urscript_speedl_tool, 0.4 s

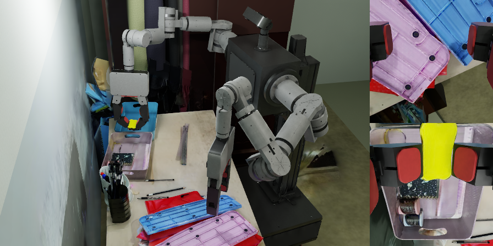R -264 1135 1628, -2 99 -13, 100 2 -5, 8. L 123 1089 1087, 0 100 1, 40 -1 92, 106. Camera 1261, 0 56 83, 100 0 0

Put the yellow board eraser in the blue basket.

speedl(in_tool([0.217, 0.022, -0.013, -0.02, 0.40, 0.26]), a=5) # right
rq_move(250) # right
speedl(in_tool([0.000, 0.000, 0.000, 0.00, 0.00, 0.00]), a=5) # left
rq_move(0) # left
